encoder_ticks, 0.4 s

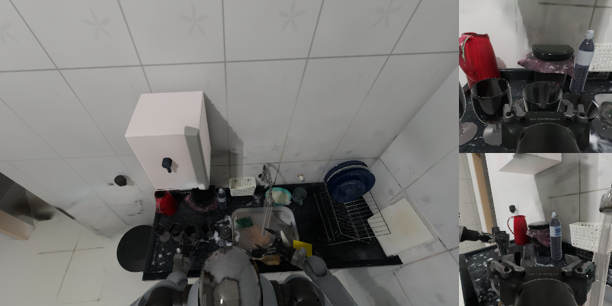R joints -115 42 38 116 39 15 -39, 306 -157 185, 59 80 -12, 79 -60 -10, 101. L joints 111 -38 -11 -129 -38 -5 -37, 369 220 120, 92 -10 -38, -9 -99 6, 69. Camera -60 -9 1326, 64 -1 -77, -4 -100 -2
741,2523,2480,3369,2496,2216,1610,101,3307,1614,1920,583,1619,1990,1629,69

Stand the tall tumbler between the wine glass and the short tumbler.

741,2523,2480,3369,2495,2215,1610,101,3238,1568,1949,655,1654,2017,1649,27
